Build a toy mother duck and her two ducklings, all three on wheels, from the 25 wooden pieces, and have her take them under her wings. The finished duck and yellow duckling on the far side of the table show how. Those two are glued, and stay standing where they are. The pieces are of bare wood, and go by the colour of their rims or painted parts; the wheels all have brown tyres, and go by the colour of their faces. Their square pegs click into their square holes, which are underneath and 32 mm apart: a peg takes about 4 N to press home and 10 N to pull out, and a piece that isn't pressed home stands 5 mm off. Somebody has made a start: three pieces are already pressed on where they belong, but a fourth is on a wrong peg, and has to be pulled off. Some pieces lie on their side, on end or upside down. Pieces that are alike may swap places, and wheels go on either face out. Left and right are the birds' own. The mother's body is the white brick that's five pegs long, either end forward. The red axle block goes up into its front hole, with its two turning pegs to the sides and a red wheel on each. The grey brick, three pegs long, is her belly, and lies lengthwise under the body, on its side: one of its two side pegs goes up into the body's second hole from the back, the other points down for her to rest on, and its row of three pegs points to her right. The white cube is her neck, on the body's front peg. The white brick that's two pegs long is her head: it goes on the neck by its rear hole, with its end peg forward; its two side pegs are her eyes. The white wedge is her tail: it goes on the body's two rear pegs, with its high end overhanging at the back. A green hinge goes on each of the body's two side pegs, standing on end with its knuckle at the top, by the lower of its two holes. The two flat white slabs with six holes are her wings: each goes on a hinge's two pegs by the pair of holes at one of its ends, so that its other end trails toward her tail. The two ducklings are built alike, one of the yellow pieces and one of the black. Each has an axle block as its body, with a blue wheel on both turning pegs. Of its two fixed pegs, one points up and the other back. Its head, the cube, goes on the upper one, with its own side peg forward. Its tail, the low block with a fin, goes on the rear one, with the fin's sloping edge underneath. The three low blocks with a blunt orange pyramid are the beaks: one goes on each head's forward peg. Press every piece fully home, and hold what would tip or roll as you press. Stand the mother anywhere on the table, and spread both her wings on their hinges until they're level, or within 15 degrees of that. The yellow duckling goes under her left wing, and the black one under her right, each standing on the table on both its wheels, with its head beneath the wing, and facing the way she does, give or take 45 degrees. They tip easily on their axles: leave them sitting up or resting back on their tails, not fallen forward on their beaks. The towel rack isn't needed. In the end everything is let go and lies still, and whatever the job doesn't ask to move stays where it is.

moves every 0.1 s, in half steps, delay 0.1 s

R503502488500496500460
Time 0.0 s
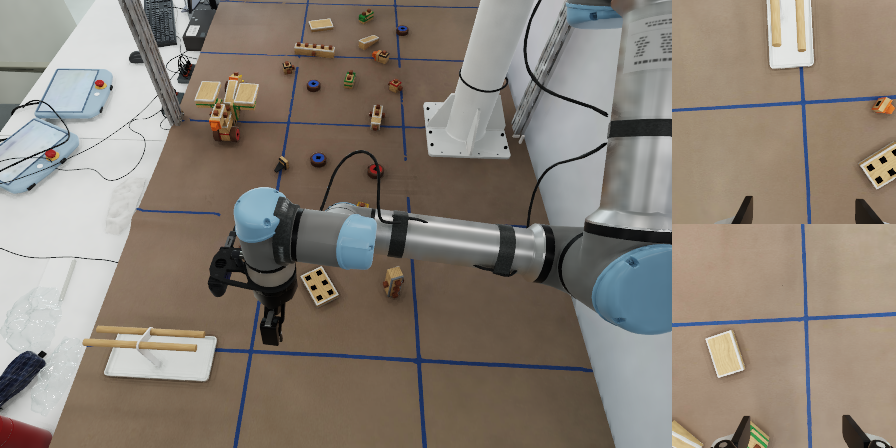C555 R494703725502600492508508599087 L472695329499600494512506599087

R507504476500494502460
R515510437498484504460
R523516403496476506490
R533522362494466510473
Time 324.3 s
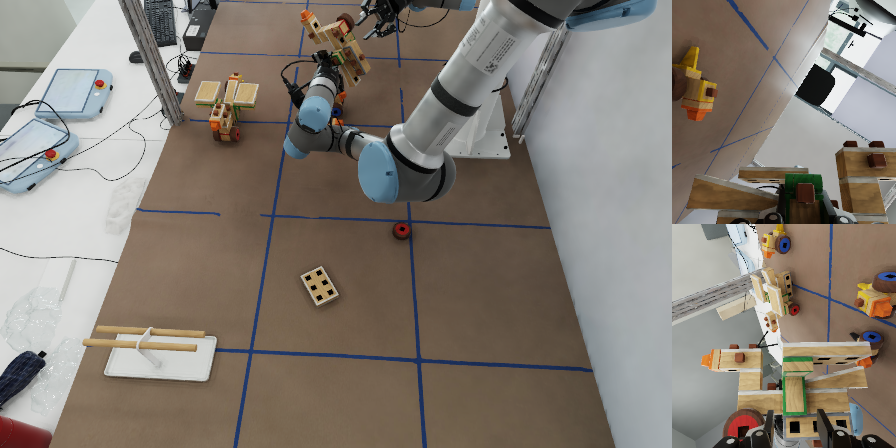C555 R517679550428534439554582482045 L495688532513513598448416518032

L496500500
L496500500
hold
hold
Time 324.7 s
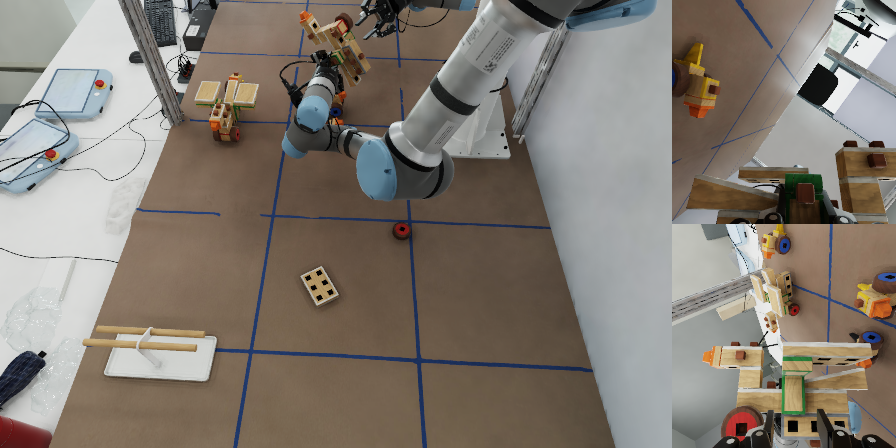C555 R517680550428534439554582482045 L495688533514513598446418519032

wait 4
R496502492500502500500
R489506485500506498500
R477512471500508498500
R464518462500508498500
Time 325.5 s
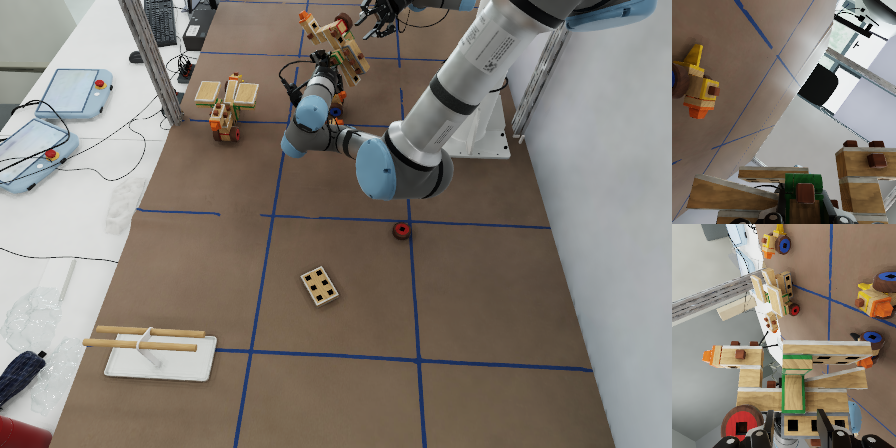C555 R516680549428534440554582481045 L495688533514514598446418519032

R456520458500506498500
R452522456
R454522460
R458522464
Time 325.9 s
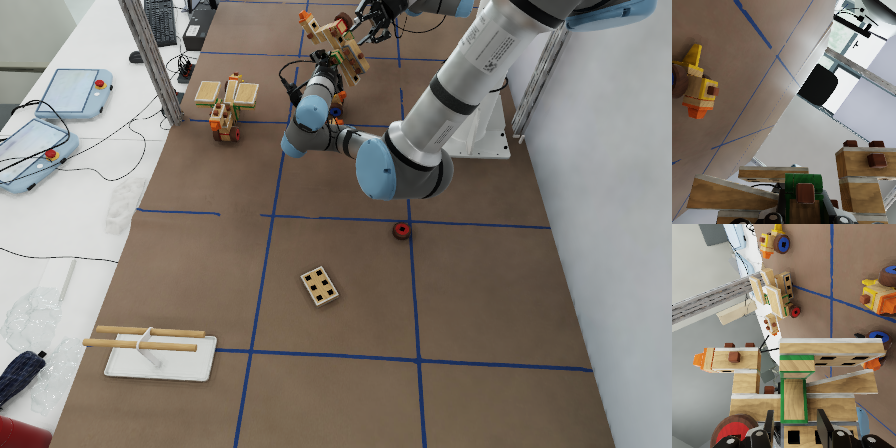C555 R511682545426535442554581480045 L495688533514513598446418519032

R467518472
R473514477
R481510485
R487508489
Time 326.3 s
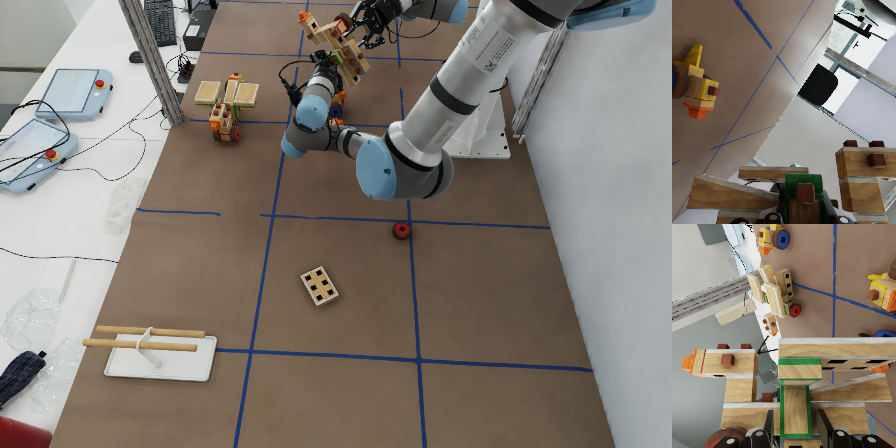C555 R507684541426535442554581479045 L495688533514514598446418519032

R494504492
R496504496
R498502498500500500460
R500502498500500500460
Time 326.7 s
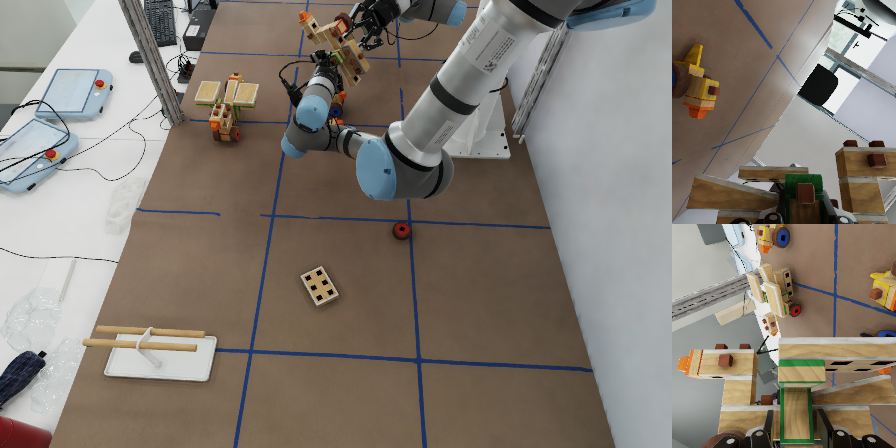C555 R506684540426535442554581479045 L495688533514513598446418519032

R500500498500500500460
hold
R500500500500500500468
R500500500500500500469
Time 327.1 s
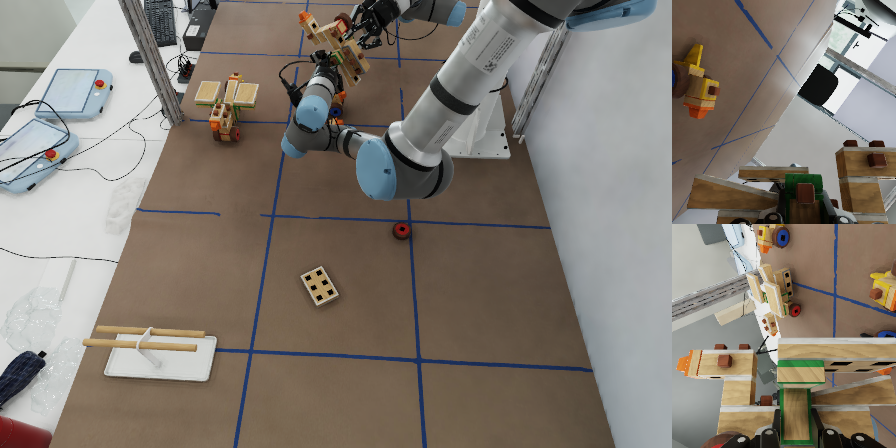C555 R506685540426535442554581480031 L495688533514514598446418519032

R500500500500500500469 L500500500500500500514
L500500498500500500513
L500500498500500500513
L500500498500500500513
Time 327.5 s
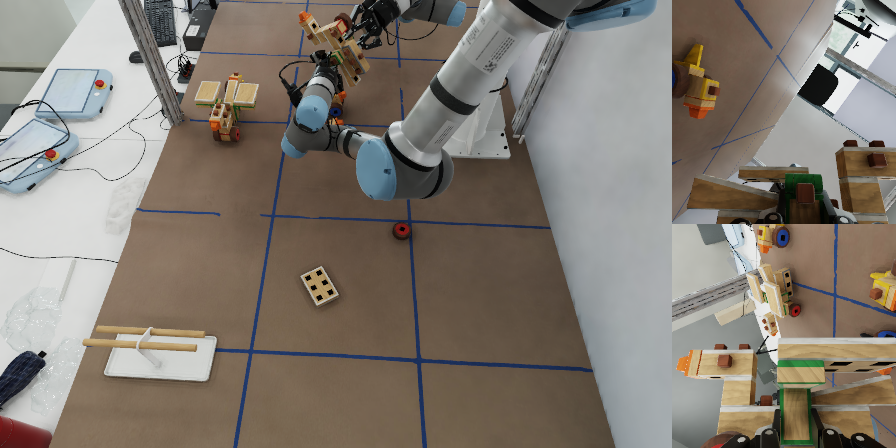C555 R506685540426535442555581480031 L495688533514514598446418519036

L500498494500500500509
L497498488
L494496468
L491492448
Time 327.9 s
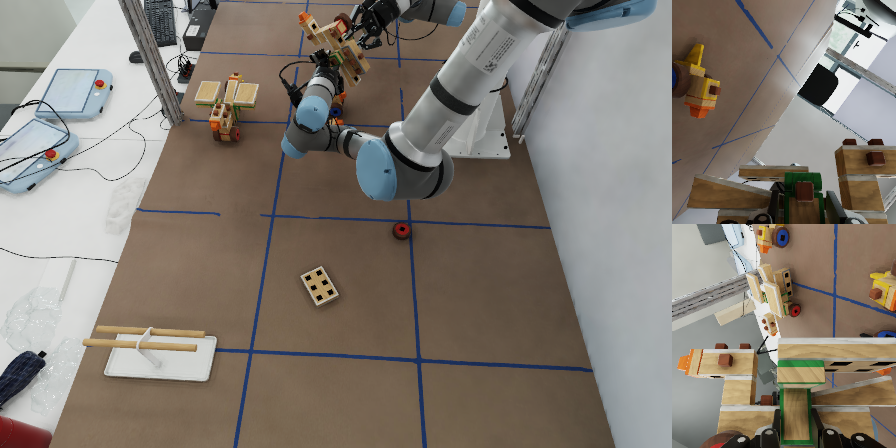C555 R506685540426535442555581480031 L495688532514514598446418519045

L494502412495496514500
L498512384489494531500
R504502496496500496490 L518542369473494559520
R508504490494498492490 L535570362460496584520
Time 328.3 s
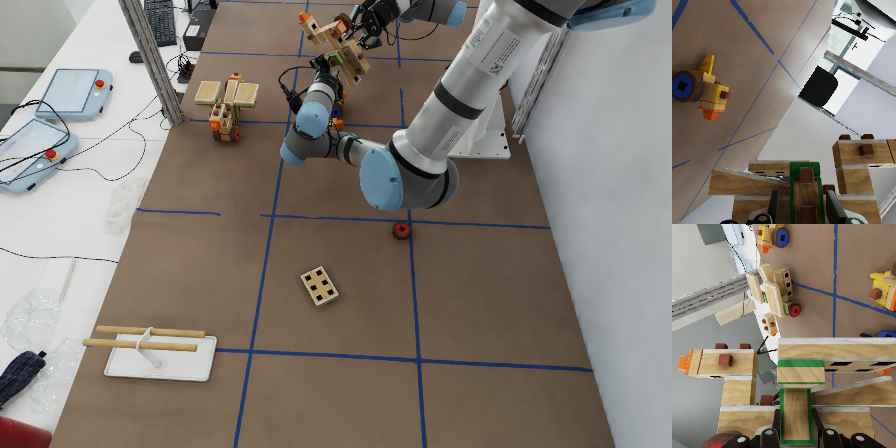C555 R506685540426535442555581480031 L495689523513516598450416520045

R521512475483496481490 L555592359447504601520
R530520460476492469490 L571610356435514609520
R543530442466488456490 L585618348429528608505
R553538429459486446490 L592620337423540604500
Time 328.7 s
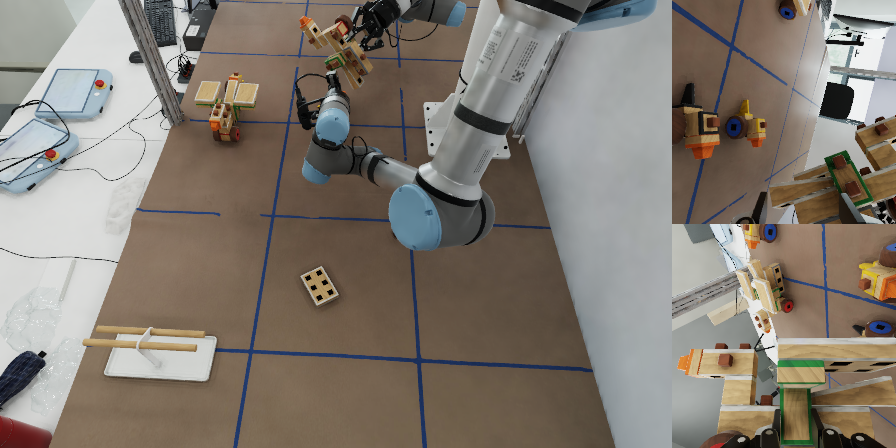C555 R508686538430536439560576476031 L500699507502538593485409538065

R558542421453484438490 L598616327421552596500
R562544417451484434490 L601610319418560590500
R564546415449482432490 L603600313420570580500
R566546415449482432490 L603592307419576572500
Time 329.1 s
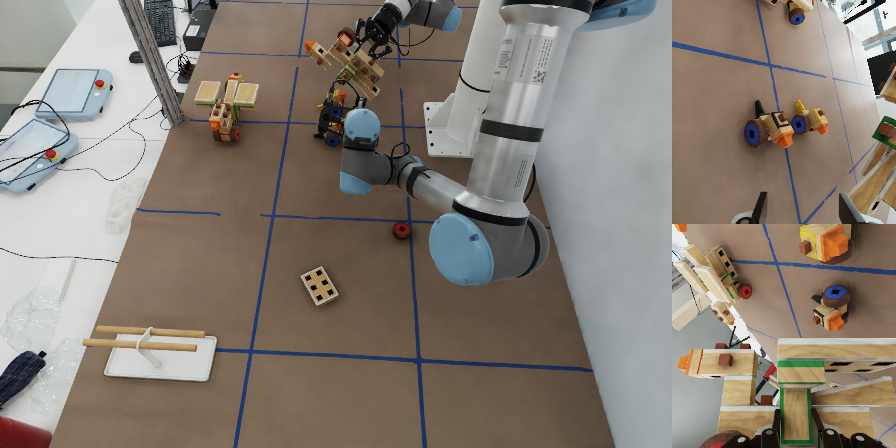C555 R514691529443539428578554468031 L512713487496565576529428563065

R566544415449482434490 L602580301421584562500
R564544415449482434490 L602572297421588554500
R558538425455484440490 L602560293422594546500
R551534433459486446490 L602550291424598538500
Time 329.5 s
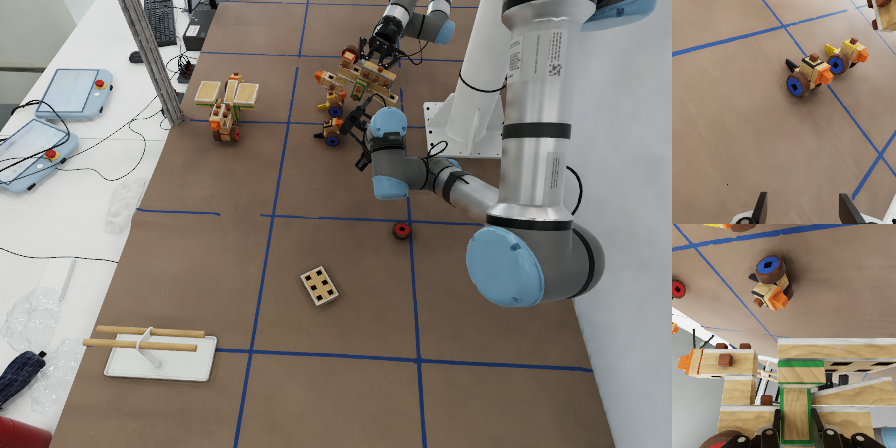C555 R523697517461535415592519466031 L525725461496588548571469563065

R540526450470488459490 L598542293427600530500
R530520462476492469490 L594534295429602521500
R519512475485494481490 L583532314435594515500
R511508485491496488490 L572530330442588509500
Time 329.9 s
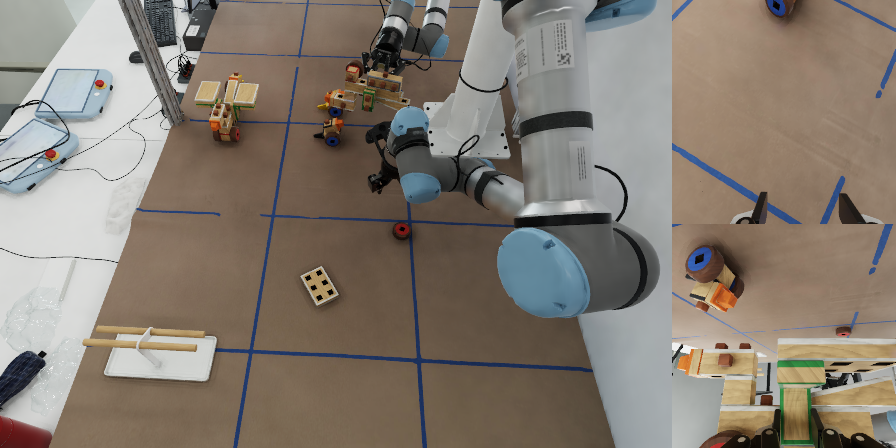C555 R527699512470530409595501469031 L536730439498597524592492539065

R506504492496498494490 L554536371456568504500
R504502496 L537540406468548502500
L523538443480530501500
L512532467488516501500
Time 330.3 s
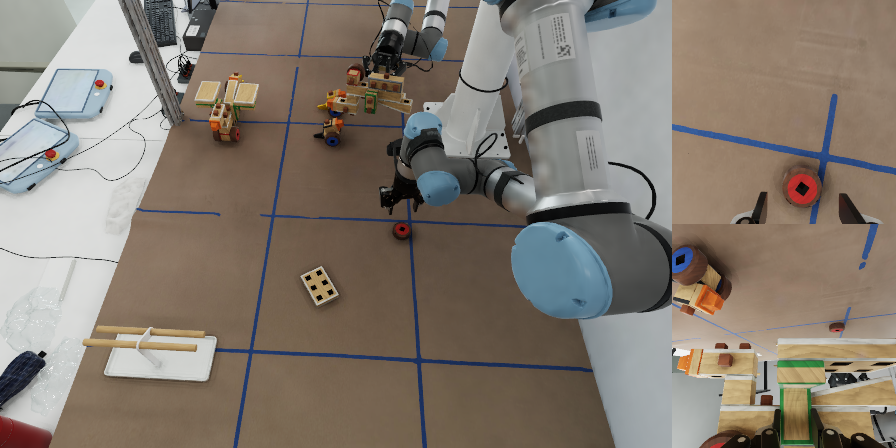C555 R528700511472529408595496470031 L543734423500600505599500510065

L505524480494508500500
L501516488
L500510494
L500506496
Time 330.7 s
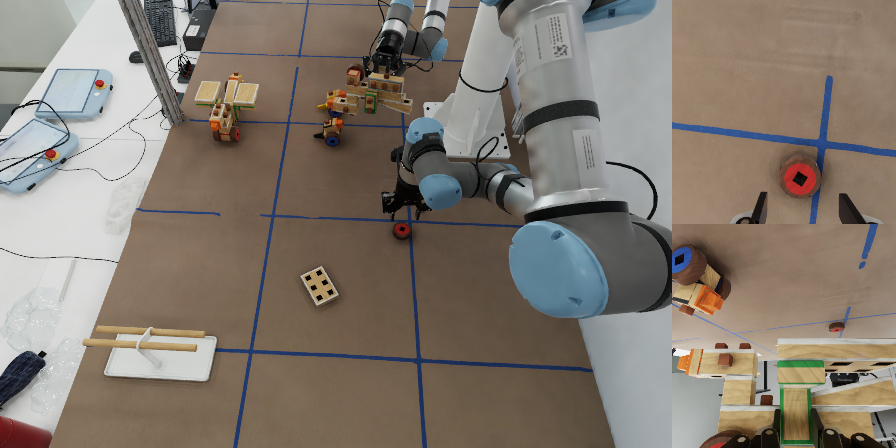C555 R528700510472528408595496470031 L544737420500600501600500505065

L500504498
hold
hold
hold
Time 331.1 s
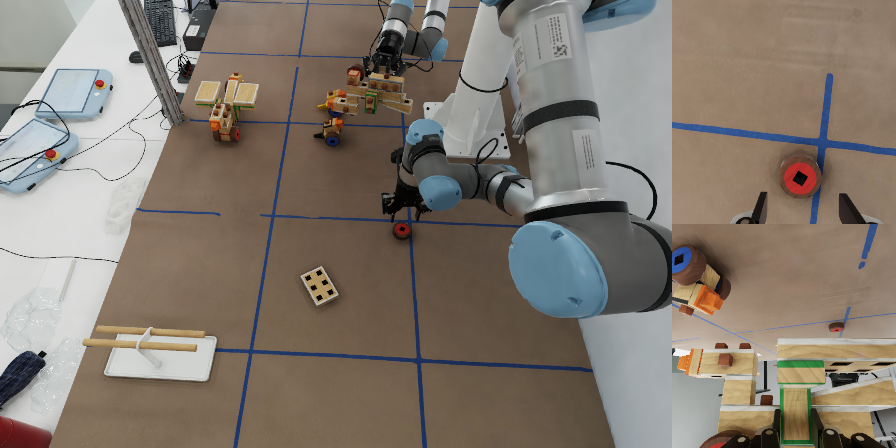C555 R528700510472528408595496470031 L544737419500600501600500505065

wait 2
L500508502500504500500
L500518502498506500500
L500536502498506500500
L500550502498506500500
L502562502
L502568502
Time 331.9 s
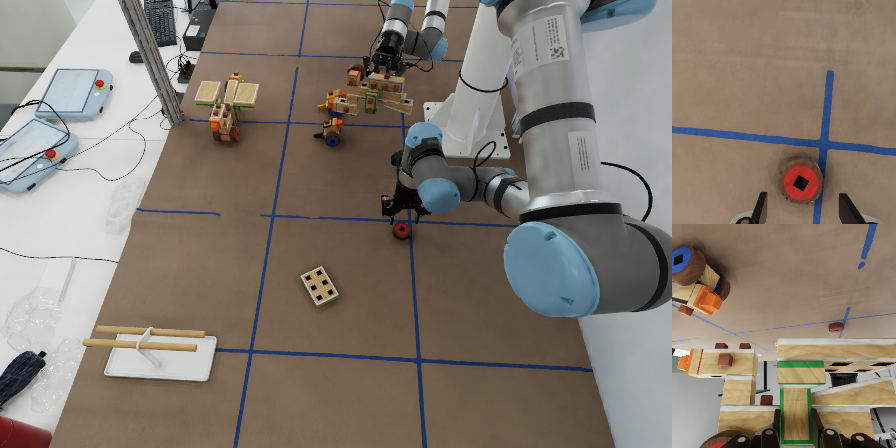C555 R529700510472528408595496470031 L544741419500600500600500503065

L502564500
L500558500
L500546500
L500536500
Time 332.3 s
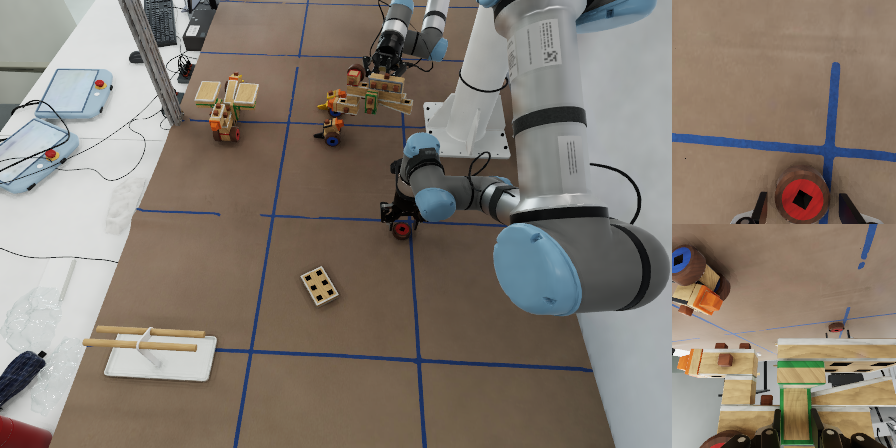C555 R529700510472528408595496470031 L544750420500600500600500501065

L500524500
L500516500
L500510500
L500506500
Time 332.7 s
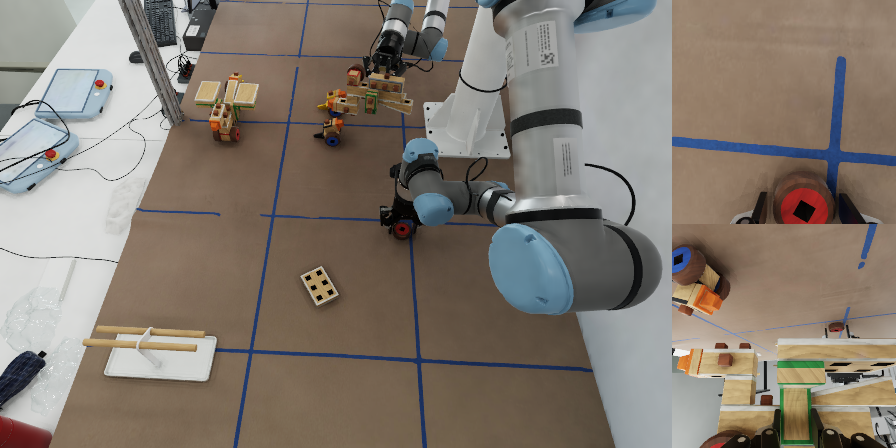C555 R529700510472528408595496470031 L544752420500600500600500501065

L500502500500502498460
L500500500500502498460
L500500500500502498460
hold
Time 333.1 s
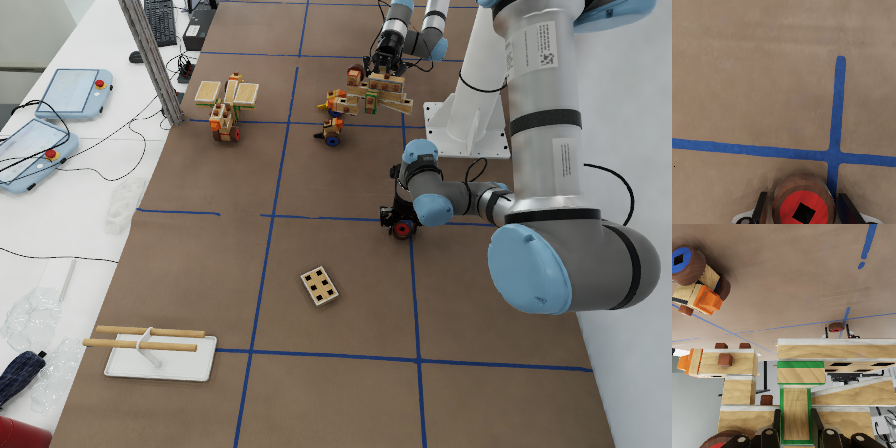C555 R529700510472528408595496470031 L545753420500600500600500501058

L500500500500500500460
L500500500500500500460
L500500500500498502460
hold
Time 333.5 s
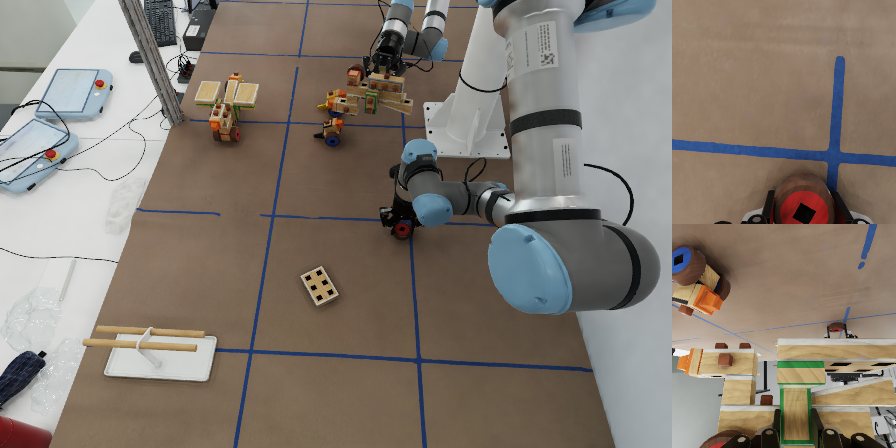C555 R529700510472528408595496470031 L544753420501600500600499500052

L500494500
L502488500
L500466502
L500446502502500498490
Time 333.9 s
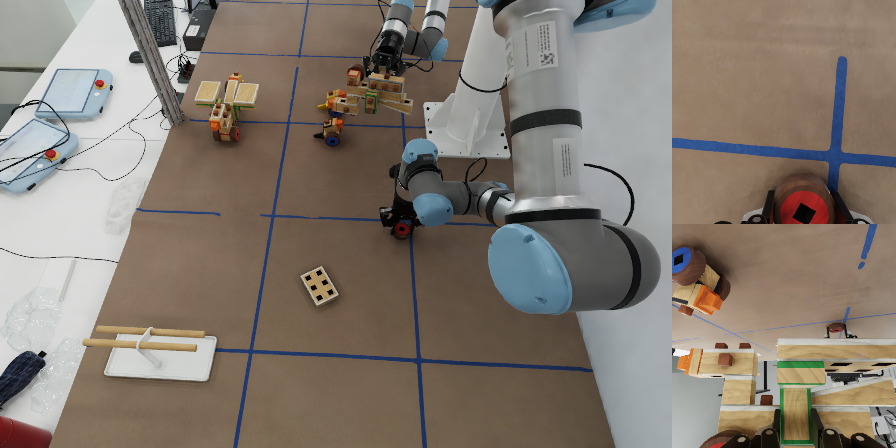C555 R529700510472528408595496470031 L544752420500600500600500501052

L489418521512500495490
L480396539522500491490
L460380576541498484490
L445368609557498477490
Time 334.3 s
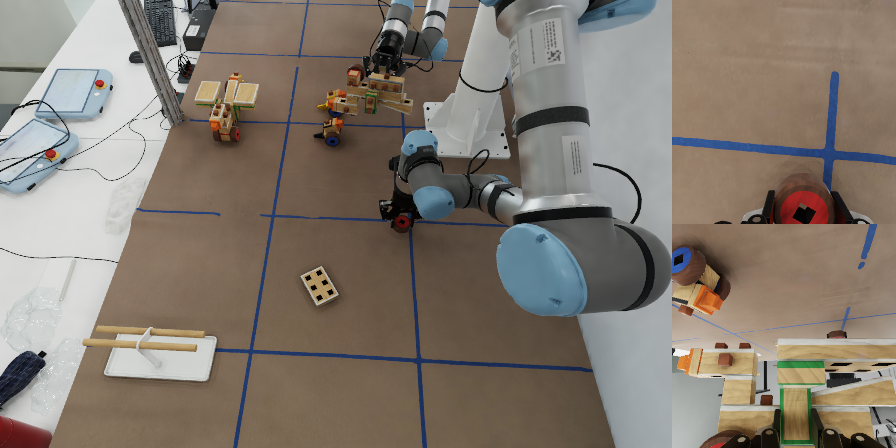C555 R529700510472528408595496470031 L543744422501600504600499502052

L431368638571498473490
L420368658583498470490
L412370666587498468490
L408370671591498468490
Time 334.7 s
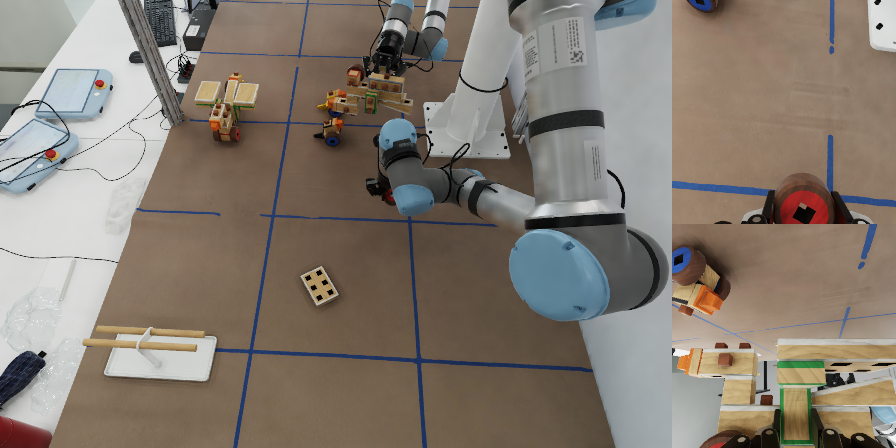C555 R529700510472528408595496470031 L534727440513593535599486502052

L408370671592498465490
L408370671592498465490
L410372667590498466490
L412374662590498466490
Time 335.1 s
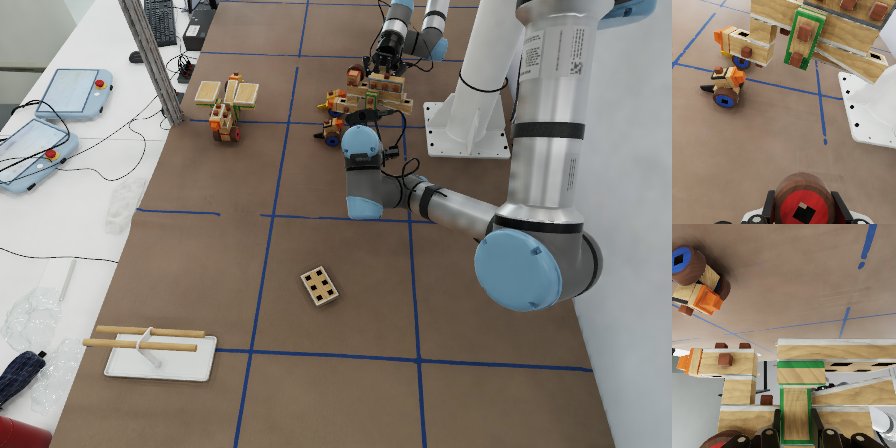C555 R529700510472528408595496470031 L524714459522573565596474497052

L414380658586500466490
L417384656585500468490
L429396646577500470490
L438406635569500473490
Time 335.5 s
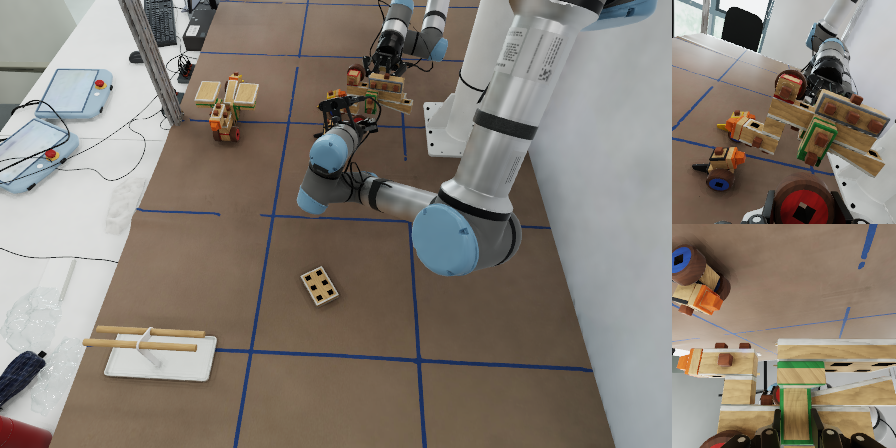C555 R529700510472528408595496470031 L513700479529542586592464487052

L456426618553500479490
L473444607543500484490
L488464587527500489490
L499480568518500493490
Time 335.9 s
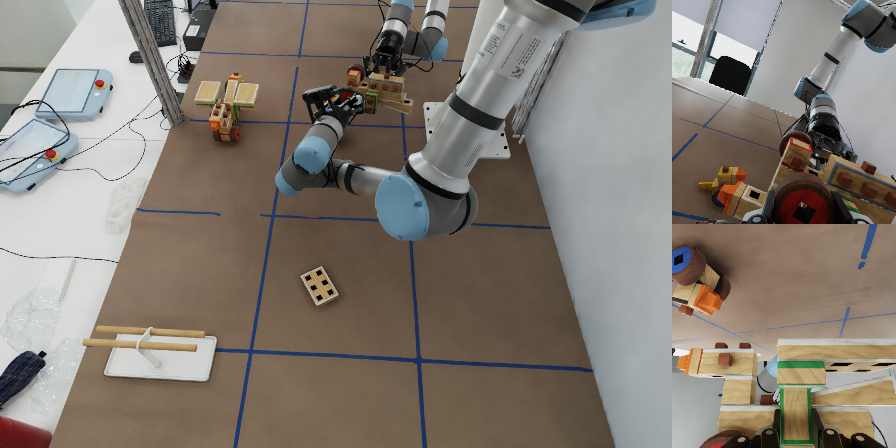C555 R529700510472528408595496470031 L507691494531517594589460478052

L504490548510500496490
L506496534
L505498522
L505500514
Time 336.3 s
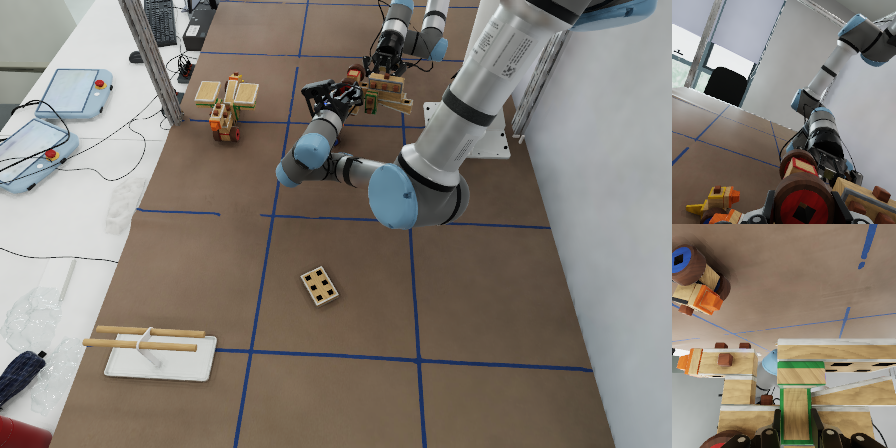C555 R529700510472528408595496470031 L507689501531511594588459476052

L502500508
L502500504
hold
hold
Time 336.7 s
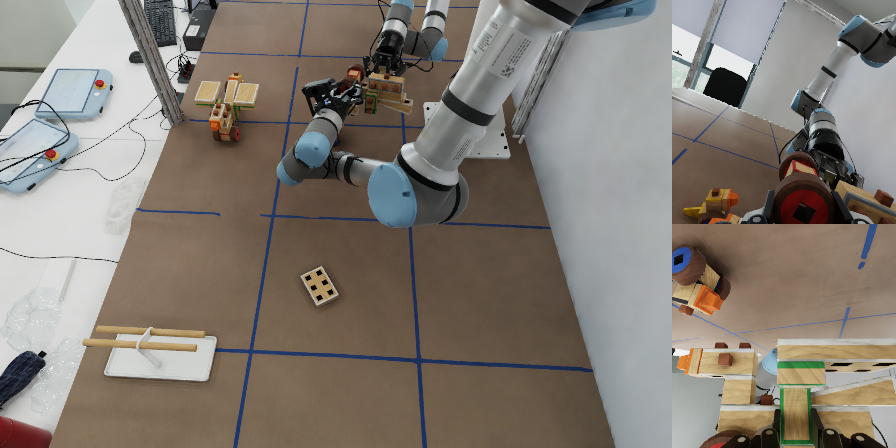C555 R529700510472528408595496470031 L507689502531510594588459475052

hold
L502500504
L502502504
L502502506500500498490
L502502506
L502502506
L502502504
L502502504
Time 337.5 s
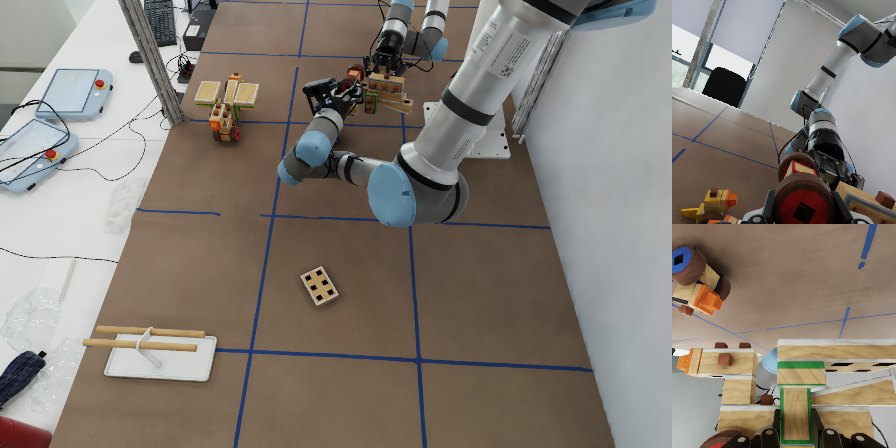C555 R529700510472528408595496470031 L508689503531510594588458475052

L502502504
L502502506
L502502506
L500500506
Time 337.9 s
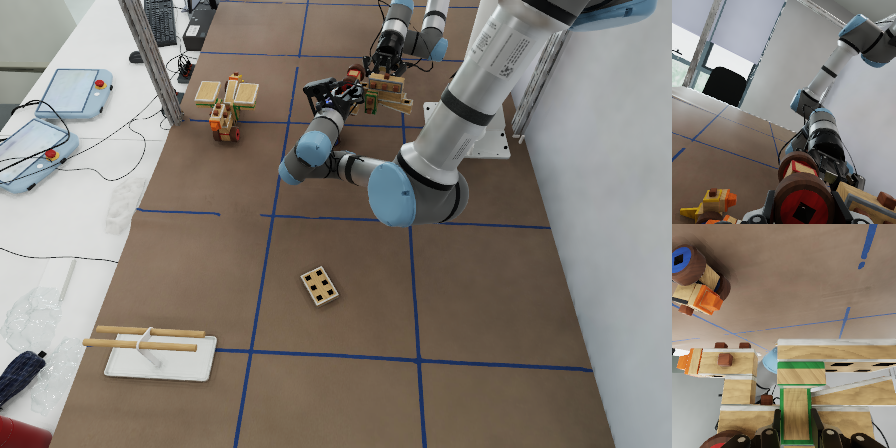C555 R529700510472528408595496470031 L508689503531510594587458476052

L500500506
L500500508
L500500506
L500500506498500498490
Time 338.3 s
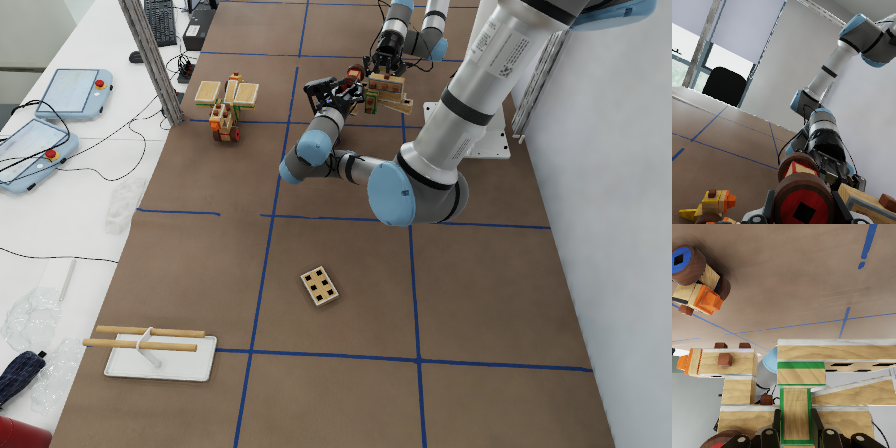C555 R529700510472528408595496470031 L508689504531510594587458475052

L502500506
L502502508
L502500506
L502500506
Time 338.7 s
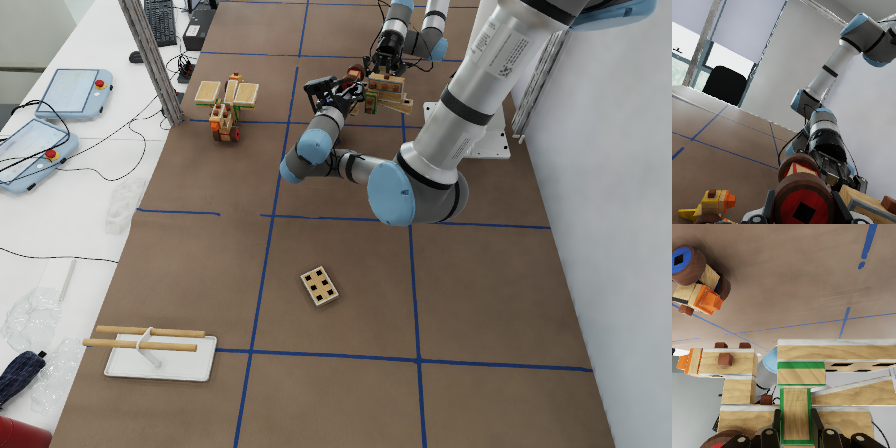C555 R528700510472528408595496470031 L508689505531510594587457476052

L502500506
L502500506
L502500508
L502500508
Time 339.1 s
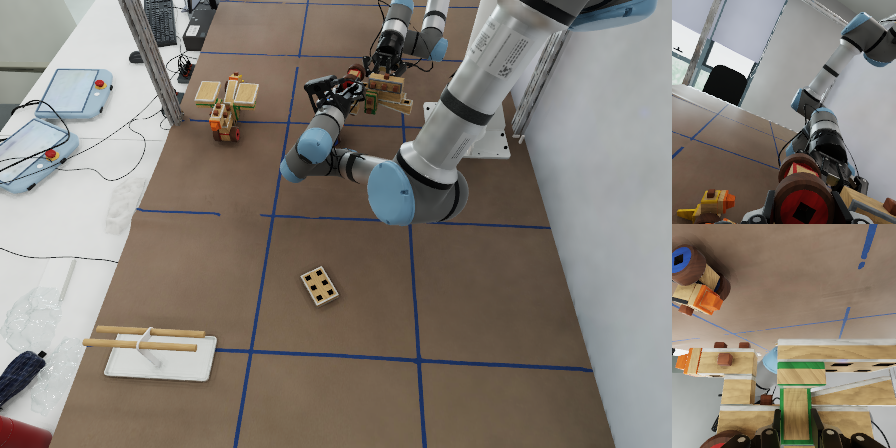C555 R529700510472528408595496470031 L509690506531511594587457476052

L502500506
L502500506
L502500504
hold
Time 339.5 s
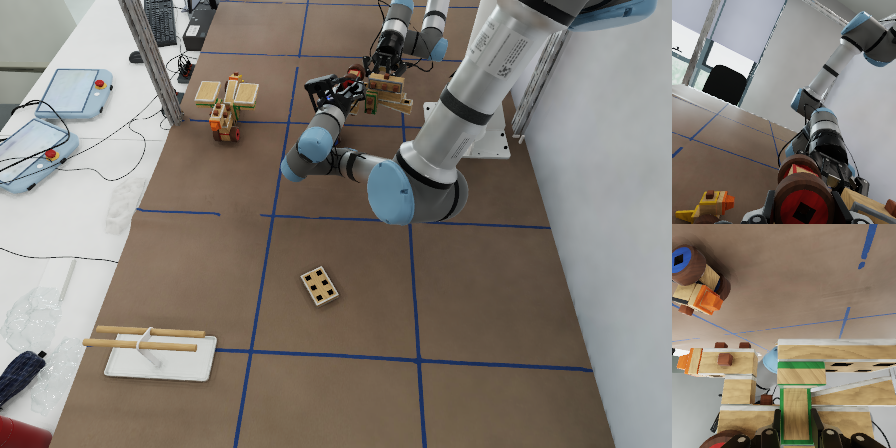C555 R528700510472528408595496470031 L509690507531511594587457476052

hold
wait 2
L500498500500500500514
L500498500500500500514
L500498500500500500514
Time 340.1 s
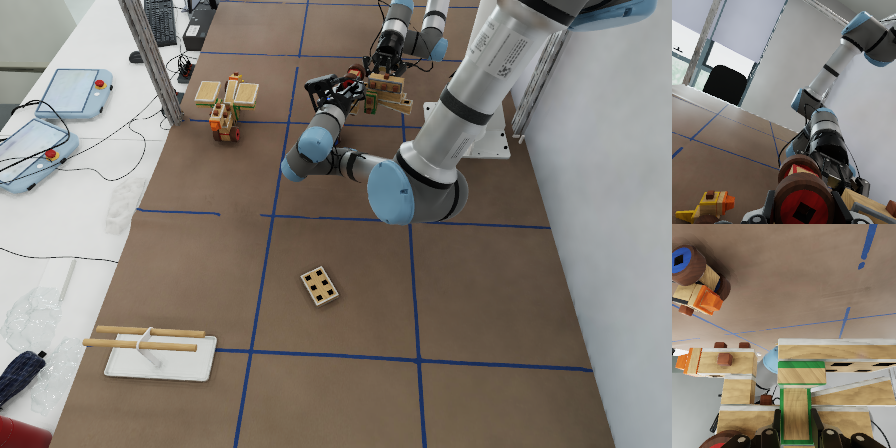C555 R529700510472529408595496470031 L509690507531511594587457476052

L500500498500500500514
L498498494500500500509
L497498488
L490496468
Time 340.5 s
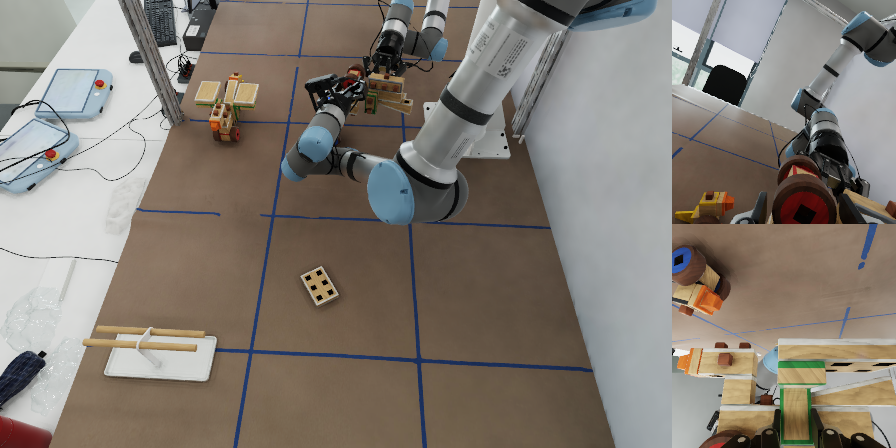C555 R529700510472529408595496470031 L509689507531511594587457476066

L483494449
L474498415496496502500
L466502387490492504500
R498496502498502494490 L463518352478478509512
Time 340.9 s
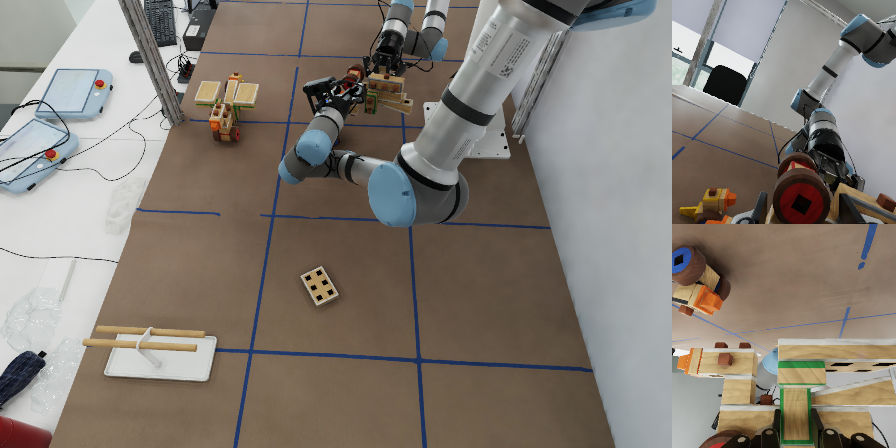C555 R529700510472529408595496470031 L508689502531511594587457476065

R498494508496504490490 L461530326467468514512
R497486520491508474490 L465546307451458518512
R496476532486512461490 L466558293439450523511
R494466546481518443490 L468566287429450523500
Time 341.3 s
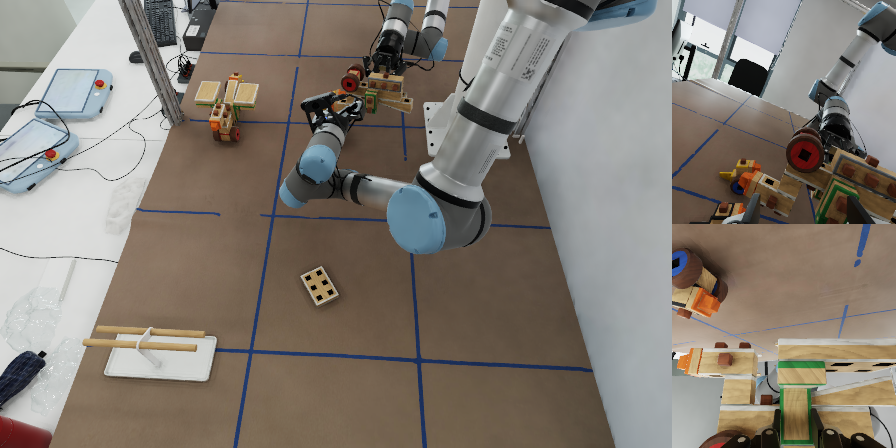C555 R528700511472528408594491468031 L503693483519524595591460492077

R495460556477520431490 L469570281421450526500
R495456562474524421490 L473572279415456522500
R495454566472524417490 L475574277411460520500
R495452568472526415490 L477574275407468515500
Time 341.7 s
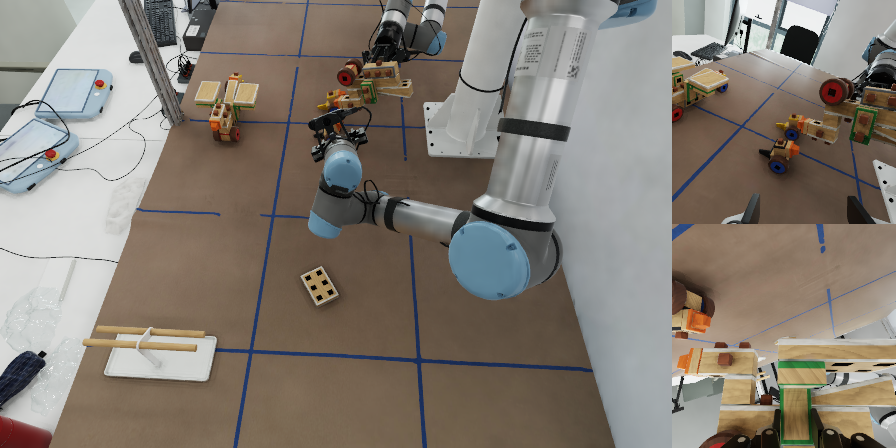C555 R528695517472527408586464463031 L499701458496553585593471522077

R495450570470526413490 L477574273402472511500
R495450570470526413490 L479574273400478505500
R495450568470526413490 L481572271400482499500
R495456562474522423490 L483572271399486489500
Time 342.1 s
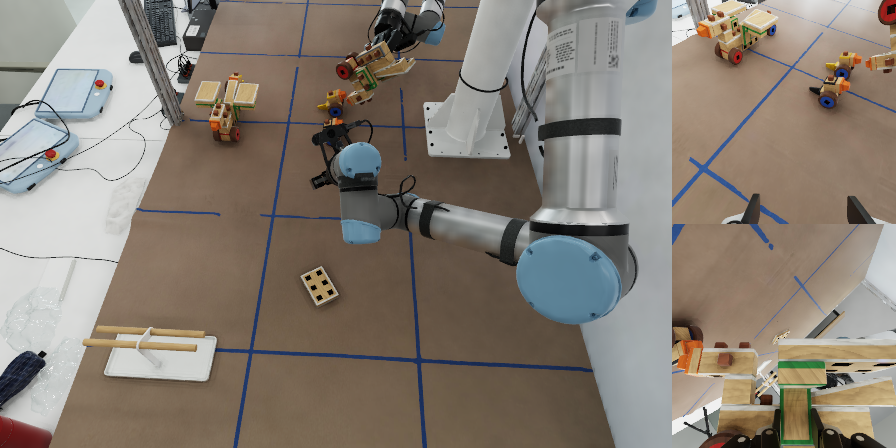C555 R527690525471526408562432461031 L496711432483581556590490542077

R495460554477520431490 L483570271399490483500
R496468542483516449490 L485570270401494473500
R498476532486512461490 L487568272402496465500
R499484522491508476490 L489566278410498456500
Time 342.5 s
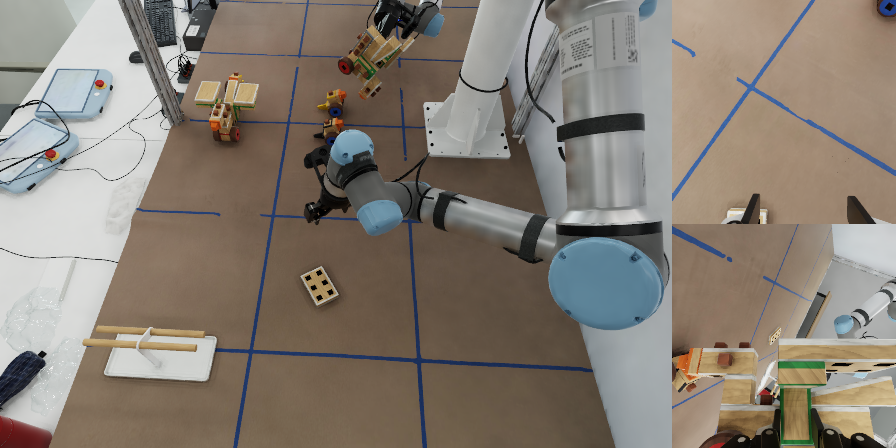C555 R527684532471525408534413465031 L493721402488599511588505547077

R499492514495504486490 L490566288416498452500
R500494508498502492490 L495566312430498453500
R500496504 L498566334442498455500
L502560374458498466500
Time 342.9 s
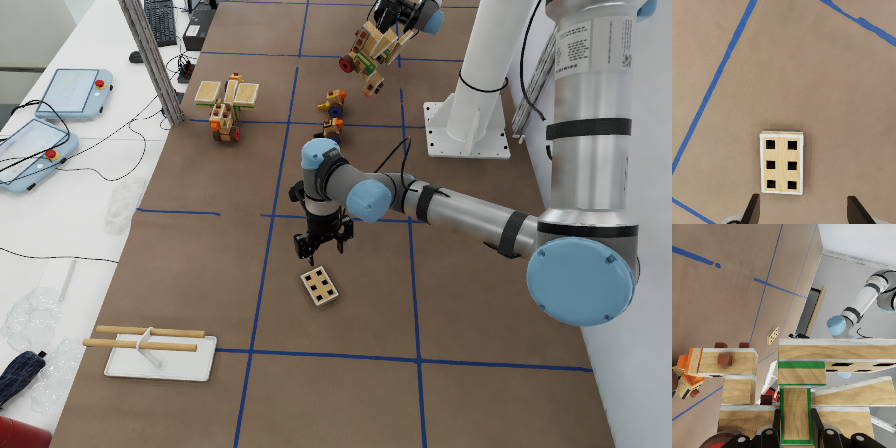C555 R526684534471525408529410466031 L492729380505598481589505546077

L504556408473498475500
L503544440483498485500
L504534462492498492500
L503524478496500496500
